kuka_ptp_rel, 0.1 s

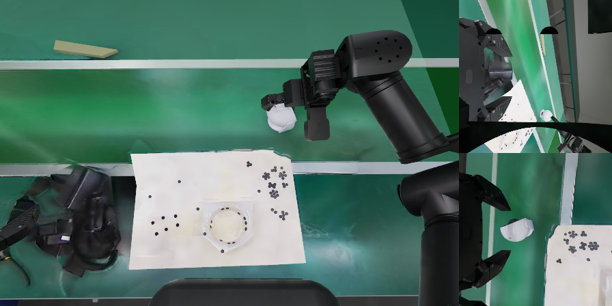R joints -66 -35 51 -72 43 -66 84, 562 -170 121, 34 3 -94, -9 100 0, 108. L joints 37 26 80 -148 27 66 -73, 269 438 244, 73 -32 -60, -40 -92 0, 108. Camera 153 2 762, 37 0 -93, 0 -100 0

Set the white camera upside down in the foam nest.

R: PTP_REL {A1 0.03, A2 0.82, A3 0.07, A4 1.69, A5 2.53, A6 -0.54, A7 -2.27}
